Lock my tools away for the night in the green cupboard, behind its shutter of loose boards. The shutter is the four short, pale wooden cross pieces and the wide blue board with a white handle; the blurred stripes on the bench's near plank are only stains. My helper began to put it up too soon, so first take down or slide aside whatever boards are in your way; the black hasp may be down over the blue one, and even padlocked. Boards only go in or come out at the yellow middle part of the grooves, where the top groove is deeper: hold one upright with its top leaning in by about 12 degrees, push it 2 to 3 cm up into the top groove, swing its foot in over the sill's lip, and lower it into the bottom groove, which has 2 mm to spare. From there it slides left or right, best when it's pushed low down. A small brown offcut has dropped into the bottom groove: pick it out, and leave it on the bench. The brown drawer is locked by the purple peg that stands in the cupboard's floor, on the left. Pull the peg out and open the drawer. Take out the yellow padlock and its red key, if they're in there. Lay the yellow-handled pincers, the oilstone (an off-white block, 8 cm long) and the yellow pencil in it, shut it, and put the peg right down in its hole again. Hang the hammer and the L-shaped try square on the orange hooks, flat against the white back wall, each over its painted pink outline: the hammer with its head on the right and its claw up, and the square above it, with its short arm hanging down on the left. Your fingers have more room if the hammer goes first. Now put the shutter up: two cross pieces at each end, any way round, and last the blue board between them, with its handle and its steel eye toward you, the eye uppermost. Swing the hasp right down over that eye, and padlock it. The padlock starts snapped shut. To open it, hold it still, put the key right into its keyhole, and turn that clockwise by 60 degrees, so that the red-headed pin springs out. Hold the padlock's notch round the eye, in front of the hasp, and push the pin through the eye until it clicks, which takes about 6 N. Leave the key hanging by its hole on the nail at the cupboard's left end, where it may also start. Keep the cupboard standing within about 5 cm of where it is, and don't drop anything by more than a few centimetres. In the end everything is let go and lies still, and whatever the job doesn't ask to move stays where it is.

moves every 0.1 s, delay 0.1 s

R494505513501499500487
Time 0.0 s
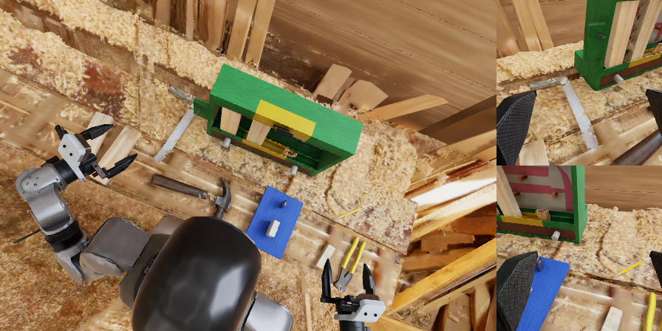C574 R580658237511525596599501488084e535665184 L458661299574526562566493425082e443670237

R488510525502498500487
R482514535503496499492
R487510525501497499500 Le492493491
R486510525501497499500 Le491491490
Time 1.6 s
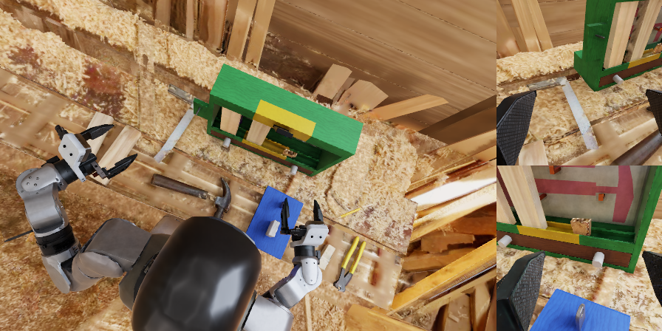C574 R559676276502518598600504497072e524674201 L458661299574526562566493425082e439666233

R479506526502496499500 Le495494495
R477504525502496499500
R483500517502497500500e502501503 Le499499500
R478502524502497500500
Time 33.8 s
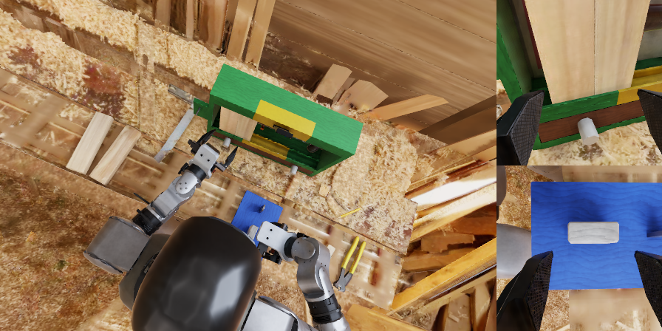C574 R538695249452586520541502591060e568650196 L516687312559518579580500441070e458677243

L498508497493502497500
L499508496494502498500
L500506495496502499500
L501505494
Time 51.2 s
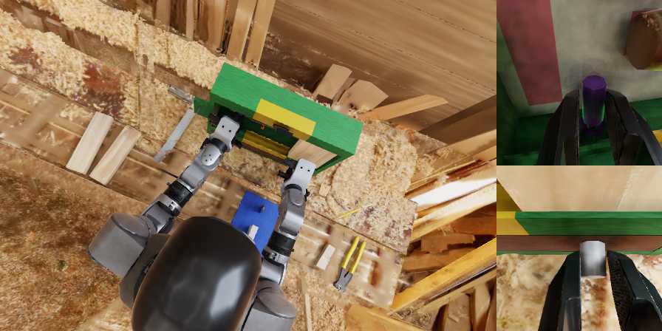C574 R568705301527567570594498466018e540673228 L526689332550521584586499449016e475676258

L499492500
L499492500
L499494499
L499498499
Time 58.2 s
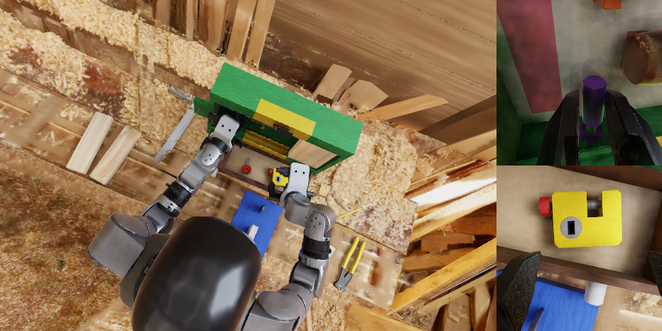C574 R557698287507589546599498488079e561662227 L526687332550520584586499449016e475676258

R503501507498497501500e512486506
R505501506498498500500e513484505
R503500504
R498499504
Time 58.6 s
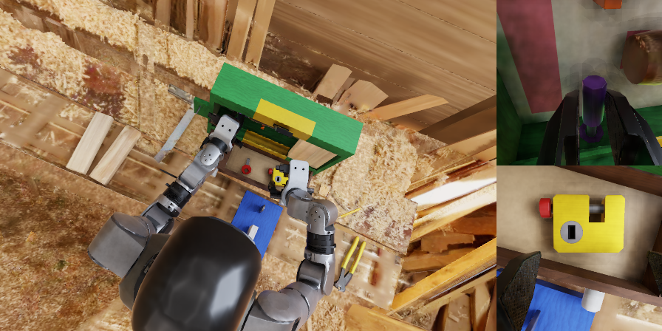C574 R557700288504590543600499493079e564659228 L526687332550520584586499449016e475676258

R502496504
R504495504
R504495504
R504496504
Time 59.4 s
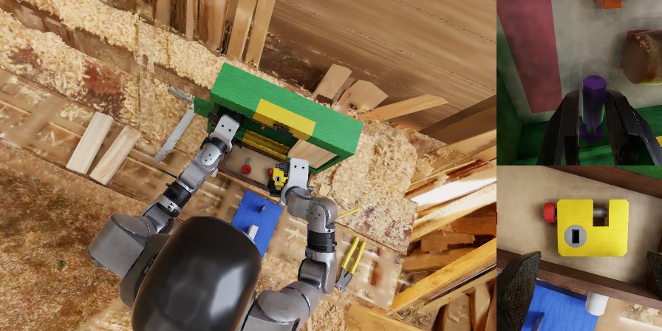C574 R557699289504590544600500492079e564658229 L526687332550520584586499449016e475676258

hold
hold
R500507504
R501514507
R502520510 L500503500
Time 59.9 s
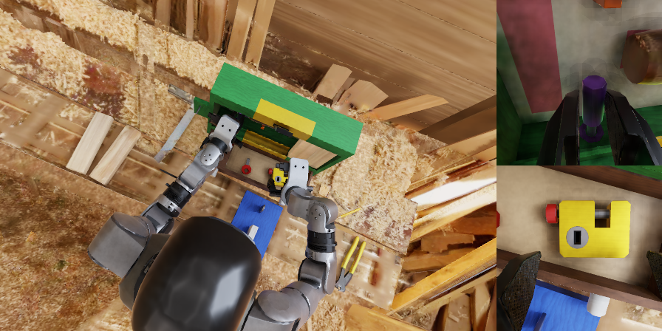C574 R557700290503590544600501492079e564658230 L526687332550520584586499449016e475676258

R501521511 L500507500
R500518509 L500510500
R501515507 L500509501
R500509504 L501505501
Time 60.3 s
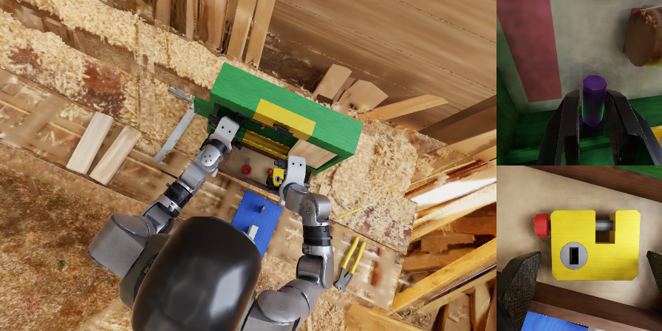C574 R558706292503590543600501491079e563658231 L526691331550522584586499449016e475676258

R500505503 L501504501
R499502501500500499460 L500503501
R499501501500500499460 L500503501
R498500501500500500460 L500502501
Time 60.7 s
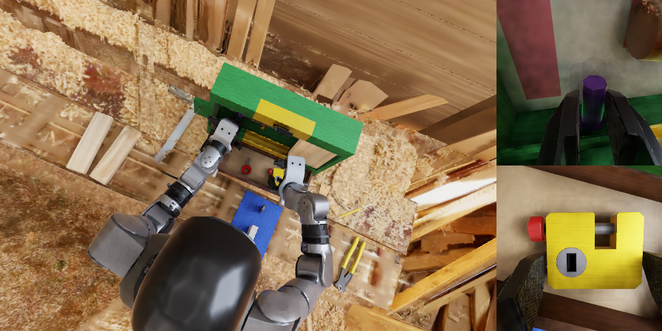C574 R558707293504590543600500491062e563659232 L526691331550519584586499449016e475676258

R498500501500500500460 L500502501
R498501501500499500460 L500502501
R499501501500499500460 L499502501
L499502501499500500516
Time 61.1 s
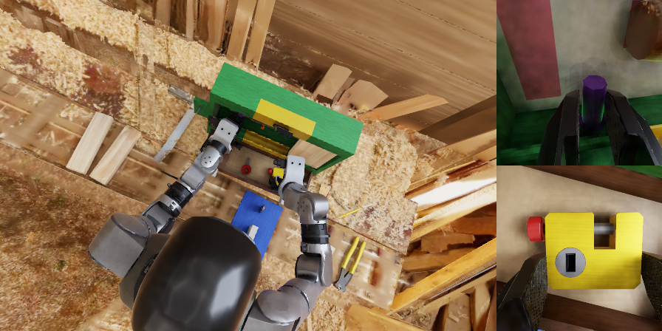C574 R558707293504590543600499491062e563659232 L526691331550519584586499449016e475676258

L500502500499500500516
L500502500499500500513
L500495501
L500495501
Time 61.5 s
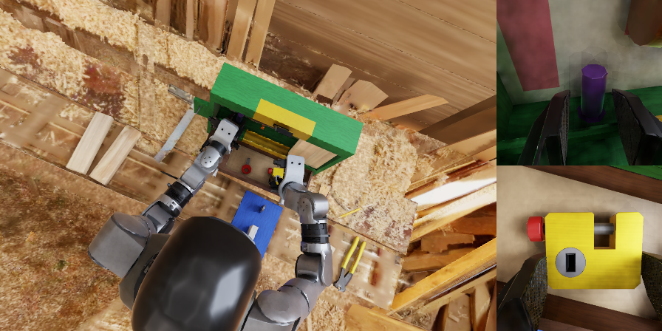C574 R558707293504590543600499491062e563659232 L526693331551522583586499448030e475676258

L500495501
L500496501
R499487497 L495494491
R498475496 L489493481
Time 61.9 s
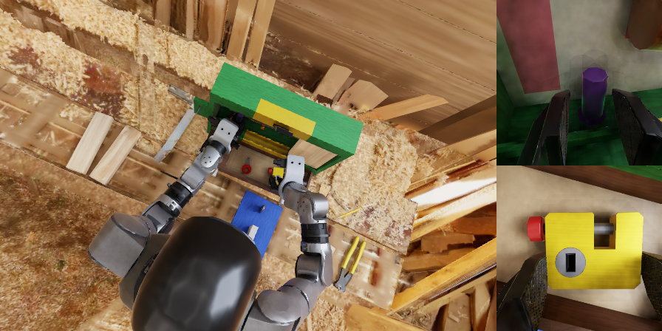C574 R558707293505590543600499491062e563659232 L526692331550520584586499449030e474676256

R500464490501502500490 L485491473
R506461487503505500490 L488488471
R512471477505509499490e510500474 L491487475
R518482469506512498490e511501461 L493489478
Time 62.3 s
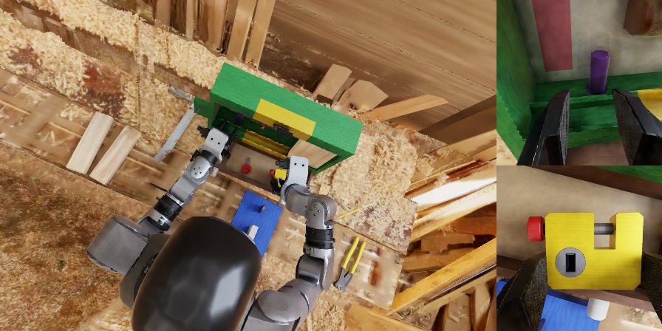C574 R559697288506590543599500487062e564659227 L519690322549521585587498450030e469678248

R520489465507514498490 L494491480
R509490482507509500490 L497495486
R514489482507511498490 L501497492
R518491476507513497490 L502500496
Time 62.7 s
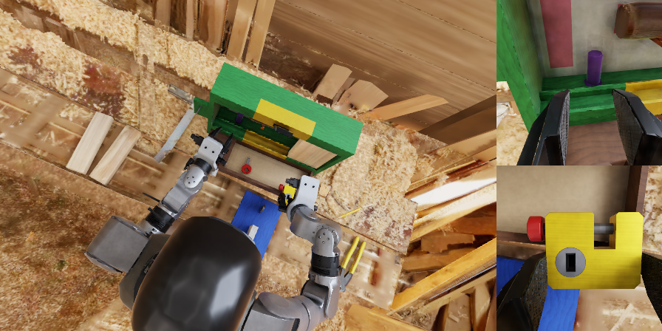C574 R563696278513588546597500474062e565660214 L517687318550519585586498450030e466678243

R521493466506515497490 L502502497
R521493468506518497490 L502503497
R521495468505521497490 L501503497
R516496478504516497490 L501502498
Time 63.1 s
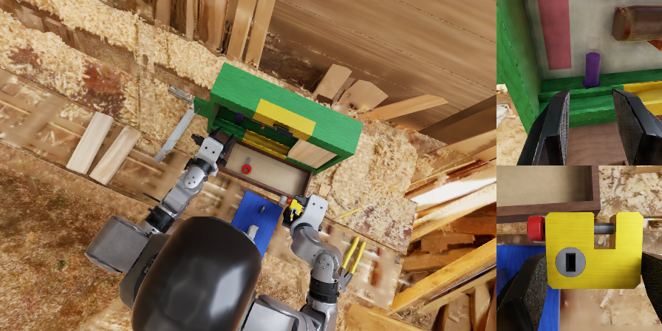C574 R568697266520587545591501458062e563661204 L517687318550519585586499449030e466678243

R513499481502517498490 L501502498
R510503481500519499490
R507505482499516500490
R506505484499514500490
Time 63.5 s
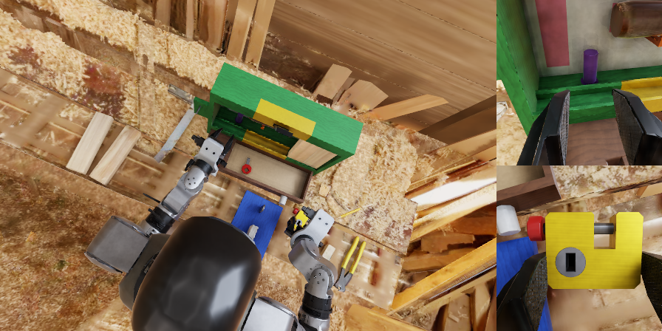C574 R571699258529587540579502438062e557663197 L517688317550520584586499449030e466678243

R505506485498514500490
R504509483497515501490e485508496
R504505489497510500490
R504504489497508499490
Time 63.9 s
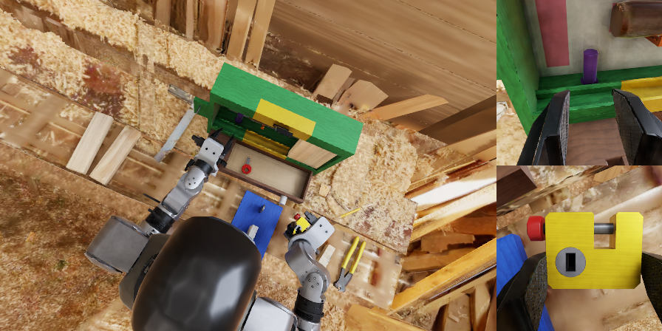C574 R571702255532588534569503427062e553665195 L517688317550520584586499449030e466678243

R505504488497507499490
R503504489498508500490
R504503490498507499490
R503503491497506499490
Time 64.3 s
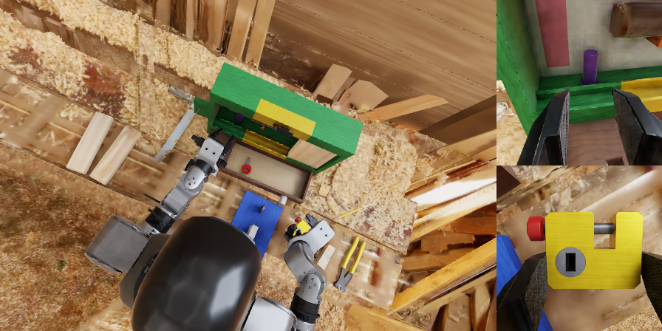C574 R572703253534589530563502422062e551667195 L517688317550520584586499449030e466678243

R503504490497506499490
R502504490497506500490
R502505490498505500490
R502503492498503500490
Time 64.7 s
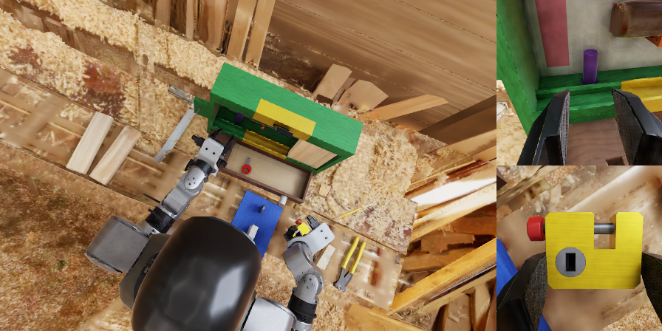C574 R572704251535590527558501419062e550667195 L517688317550520584586499449030e466678243

R502501494
R502500496
R502500496
R502499496
R502499496
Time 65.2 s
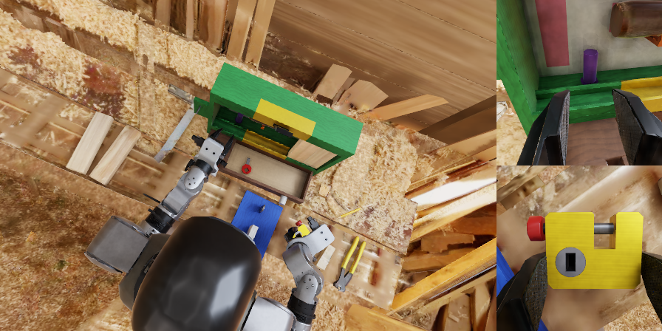C574 R573705250536590525557501418062e549667194 L517688317550520584586499449030e466678243

R501499497
hold
hold
hold
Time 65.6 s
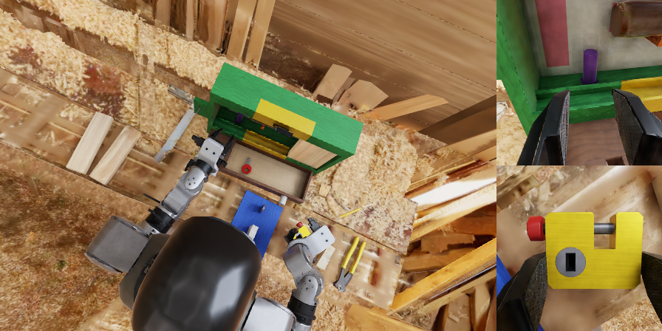C574 R573705250536590525557500418062e549667194 L517688317550520584586499449030e466678243

hold
hold
R500505500 L504497498502505506516
R500510500 L507495496504510512516
R500514499 L510493495505515516509
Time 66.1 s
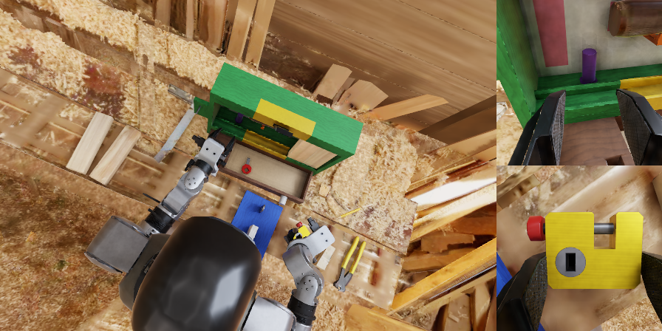C574 R573705250536590525557500418062e549667194 L518688316553522582583504445045e465678244

R499516498499501500490 L511492495506515516500
R499515499 L511493494506515516500
R500515499 L511493494506515516500
R500511499 L510493495506515516500
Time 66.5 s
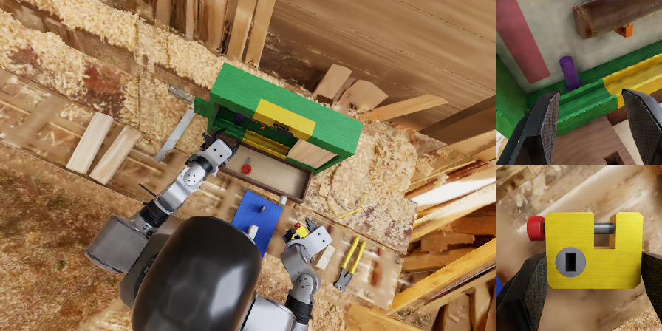C574 R573710249537590525556500417062e547668193 L522686314563528572569523431045e461677250

R499507499 L510493495506515516500
R498503500500500500519 L509495495506515516500
R498502500500500500519 L508495495506515517500
R498497500500500500516 L507496496506514517500
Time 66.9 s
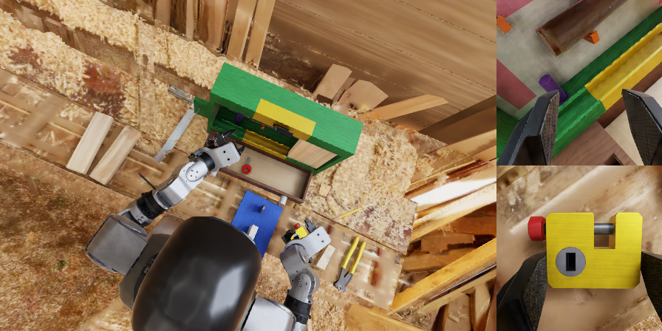C574 R573711249538589524556499417076e547668193 L525685311571536561547540421045e458675258

R497493500 L506496496506514516500
R497489499 L506496496506514516500
R498487499 L505496496506514516500
R500486500500498500500 L505496497506514516500
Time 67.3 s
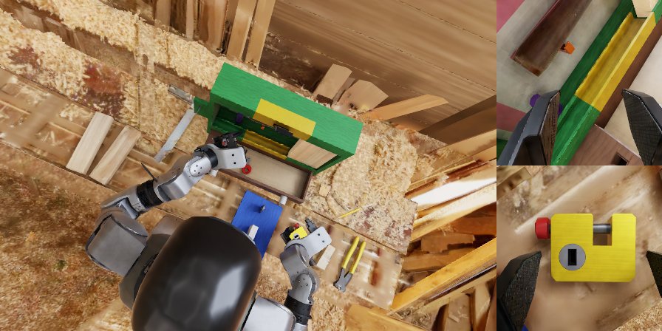C574 R573708249538589524556499417078e548667193 L528684308574546549522552418045e457672267

R500486500500496500500 L504497498506513516500
R501485499502490500500 L504497498507513516500
R501486499503485500500 L504498499507513516500
R502487498504480499500 L504498499507514516500
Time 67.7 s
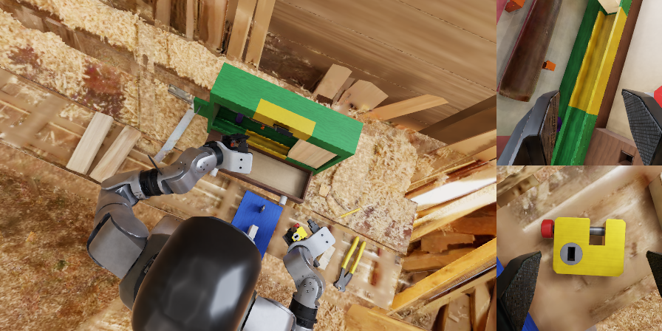C574 R574703248536589529563499423078e550664191 L530684305572558539495560420045e457667275

R501488498505478499500 L503499500507513516500
R503489497506477499500 L502500501507513516500
R505489497506477498500 L502499501507513515500
R506490497505477498490 L502499502507513515500
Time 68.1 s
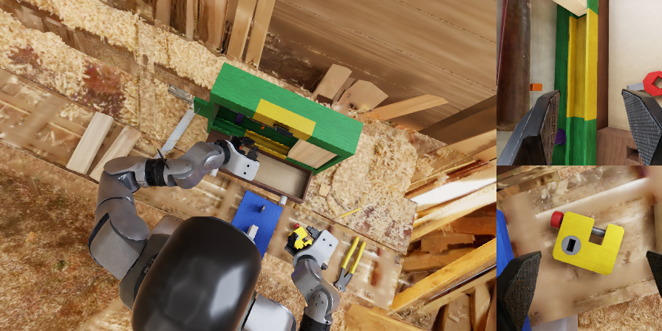C574 R573699247525586544582505443078e554657185 L532685303566569529468561428045e460661283

R506491496505477497490 L502500502508513515500
R507493496505477498493 L501500503508513515500
R508493496506477497500 L501501503508513515500
R509495497506477497500 L501501504508513515500
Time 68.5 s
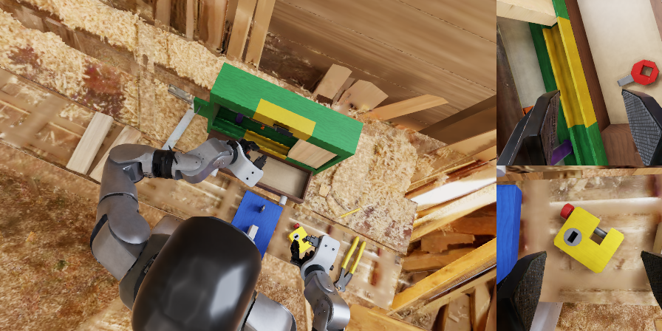C574 R572697246511583554595508469070e556649180 L532686300557579522444557441045e463655288

R510497496506478497500 L501501504508513515500
R509501496506478497500 L500502504508513514500
R508503495506478497500 L501503503508513514500
R508506494505477497500 L501504503508513513500
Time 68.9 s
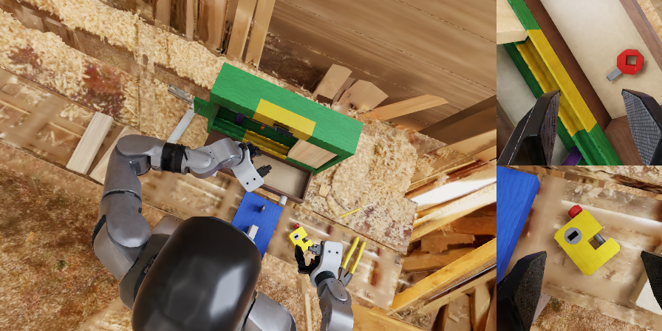C574 R573696245498579561599508493070e557644178 L532689299547587519425550456045e467651291

R508507493505477497500 L501504503508513513500
R508510491504477497500 L500504504508513513500
R508511492504477497500 L501504504508513513500
R508512491504477497500 L501504505508512513500
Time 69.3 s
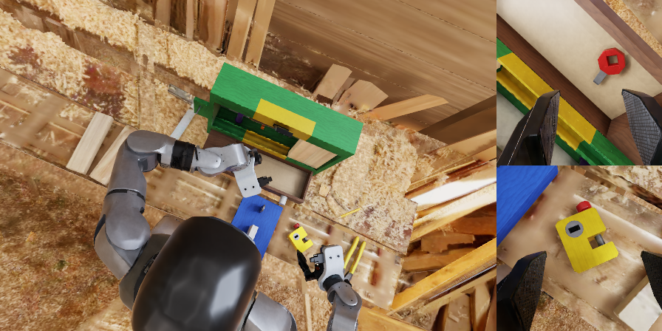C574 R574698243482574565598505521070e559644180 L531693297534593517411537475045e471648292

R507513489504478497500 L501504505508512512500
R507514488504478498500 L500503505508512512500
R506515487503478498500 L501503504508513512500
R505511489501486499500 L502499507506507507500
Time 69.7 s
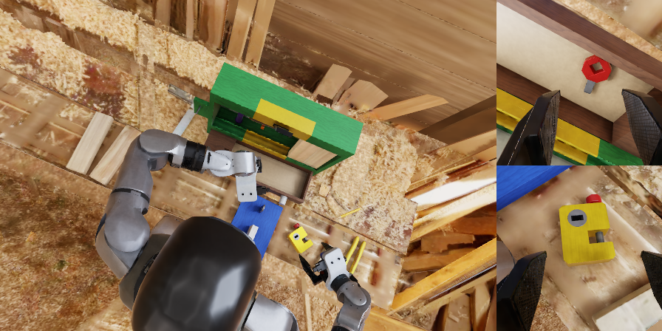C574 R576702242464570562586499551070e562649186 L530697295519596519402520498045e477646292

R503508489498494499500 L503499507506506506500
R502504492 L503498508506506506500
R502501497 L504497507506507506500
R503500497 L504496507504503503500
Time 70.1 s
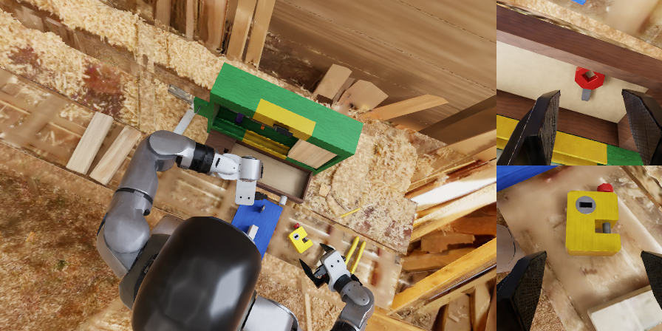C574 R576704240460570559582499557070e563651189 L530699295512597522401511508045e481646292

R503500497 L504496506503502502500
R504500498e498503500 L504496506503502503500
R503500499e498503501 L504497505503504504500
R503500499 L503498505503504504500
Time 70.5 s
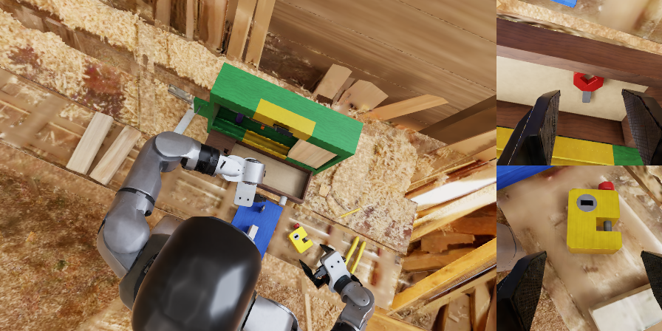C574 R576704239461571559583499556070e562651189 L530701295507596525401503516045e484645291

L503498504503503504500
L503497504502501502500
L503495505
L504495504
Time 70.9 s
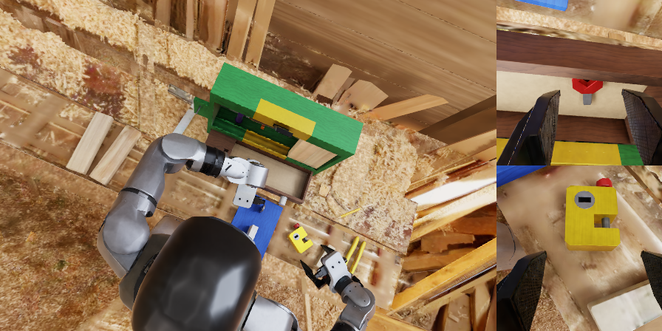C574 R576704239461571559583499556070e562652189 L530701295504596528402498521045e486645290

L504494504
L504494504
L504494504
L504495504
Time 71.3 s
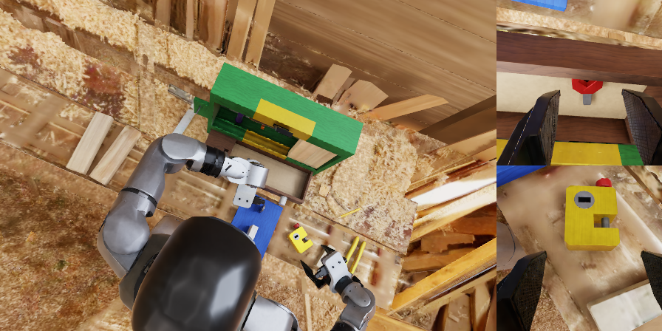C574 R576704239461571559583499556070e562652189 L530701295504596528402498521045e486645290

L504495504
L504495503
L503496502
L501498501
